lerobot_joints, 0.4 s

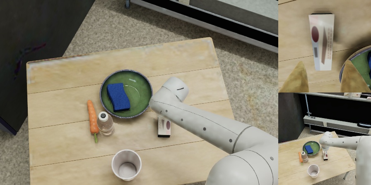R joints -2 47 48 85 -47 55 -124, 622 -16 77, 23 4 -97, -9 100 2, 85. Camera 150 13 1317, 39 5 -92, 14 -99 0
{"j1.pos": -1.9, "j2.pos": 47.1, "j3.pos": 47.6, "j4.pos": 85.0, "j5.pos": -46.6, "j6.pos": 55.3, "j7.pos": -124.1, "grip.pos": 57}

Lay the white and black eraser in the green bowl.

{"j1.pos": -1.7, "j2.pos": 47.7, "j3.pos": 47.2, "j4.pos": 86.5, "j5.pos": -49.5, "j6.pos": 54.2, "j7.pos": -120.4, "grip.pos": 57}
